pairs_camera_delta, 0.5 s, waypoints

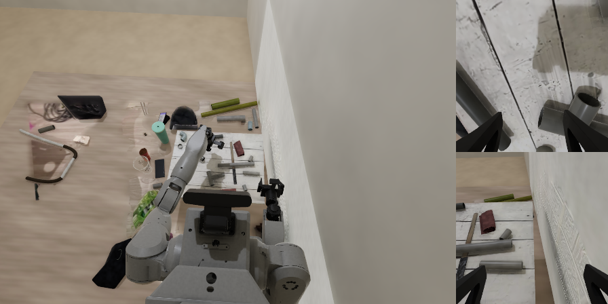R 228 156 1309, 5 -66 75, 100 7 0, 89. L -121 -35 1537, 5 39 92, -35 87 -35, 54. Camera 1440, 1 -46 -89

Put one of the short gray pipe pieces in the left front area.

L: position x=+99 y=+19 z=-11 rotation rx=+4.1 ry=+10.6 rz=+30.3 grip=+1
